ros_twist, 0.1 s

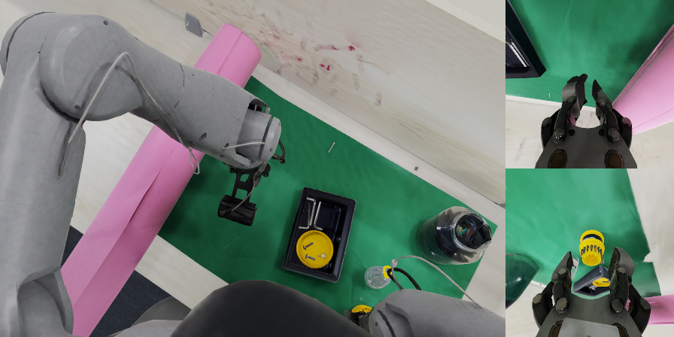R 274 -167 51, 0 0 -100, -81 59 0, 68. L 381 199 90, 0 0 -100, -29 96 0, 8. Camera 175 44 1019, 23 15 -96, 56 -83 0

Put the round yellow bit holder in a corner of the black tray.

right_twist: {linear: {x: 0.000, y: 0.000, z: -0.028}, angular: {x: 0.00, y: 0.00, z: 0.00}}
right_gripper: {position: 0.068}
left_twist: {linear: {x: 0.000, y: 0.000, z: 0.000}, angular: {x: 0.00, y: 0.00, z: 0.00}}
left_gripper: {position: 0.007}
